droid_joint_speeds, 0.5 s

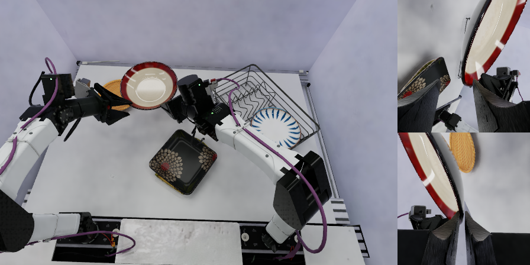R joints 41 103 84 -15 1 91, 383 65 213, 65 51 -56, -43 -36 -83, 6. L joints 1 83 64 -25 35 -61, 371 196 206, 62 -56 -56, 41 -37 83, 44. Camera -22 -45 789, 47 -1 -88, 3 -100 2

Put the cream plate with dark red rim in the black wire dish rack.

[-0.25, -0.73, -0.26, -0.46, 0.39, 0.36, 1.00, -0.06, -0.90, 0.03, -0.52, -0.68, 0.56, 0.52]
